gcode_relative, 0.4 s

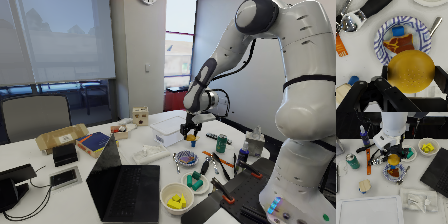R 520 -82 179, 3 0 -100, 16 99 1, 70. Camera -69 565 673, 73 -58 -36, -61 -79 3

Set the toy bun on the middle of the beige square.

G91 G1 X26.1 Y-37.3 Z-3.7 A-0.5 B-0.9 C0.1 S29.7
